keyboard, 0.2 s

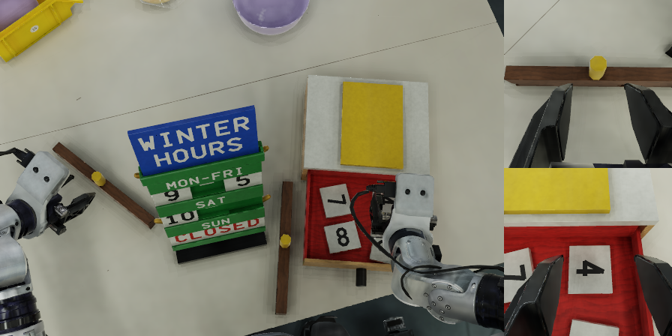R 211 864 238, 6 66 75, 100 0 -8, 54. L -257 864 253, 46 69 56, 78 -1 -63, 39. Camera 939, 0 95 31, 100 0 0

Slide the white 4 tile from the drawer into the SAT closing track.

R> a3 f6 s1
